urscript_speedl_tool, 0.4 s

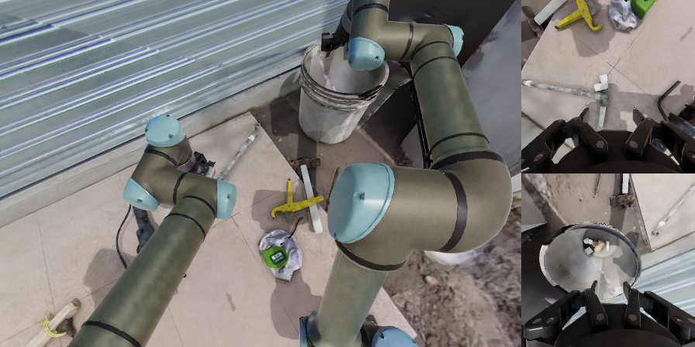R 245 543 750, 0 88 48, -100 0 1, 56. L -207 745 373, -1 100 8, -37 7 -92, 88. Camera 899, 0 87 49, 100 0 0

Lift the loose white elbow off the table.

speedl(in_tool([0.000, 0.000, 0.000, 0.00, 0.00, 0.00]), a=5) # right
rq_move(93) # right
speedl(in_tool([0.080, -0.062, 0.169, -0.13, 0.04, -0.33]), a=5) # left
rq_move(0) # left
